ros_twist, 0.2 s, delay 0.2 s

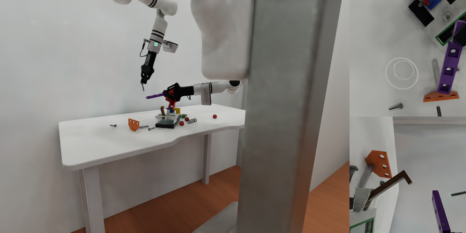R 318 75 168, 66 74 -12, 2 15 99, 16. L 345 181 229, 19 26 -95, -98 4 -19, 11. Camera -428 576 273, 78 -58 -24, -60 -80 0

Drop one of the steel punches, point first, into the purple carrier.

right_twist: {linear: {x: 0.000, y: 0.000, z: 0.000}, angular: {x: 0.00, y: 0.00, z: 0.00}}
right_gripper: {position: 0.002}
left_twist: {linear: {x: -0.008, y: -0.024, z: -0.022}, angular: {x: 0.18, y: 0.26, z: -0.24}}
left_gripper: {position: 0.000}
